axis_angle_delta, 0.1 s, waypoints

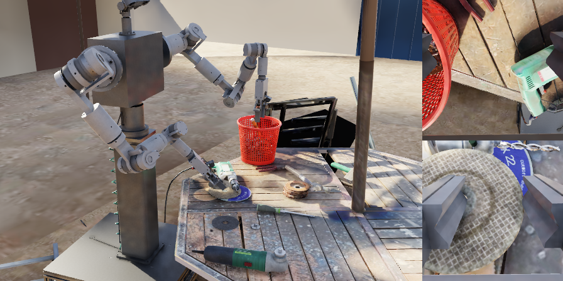R 316 110 74, 57 37 -74, 55 -84 0, 42. L 398 460 287, -1 -3 -100, -2 -100 3, 74. Camera 901 -1614 948, -32 88 -34, 94 34 0

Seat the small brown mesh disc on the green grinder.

right position: 0.8 -0.8 2.5; rotation: 0.50 0.86 -0.13 0.5; gripper: 3.9
left position: -0.1 0.1 0.0; rotation: 0.85 -0.44 -0.31 0.1
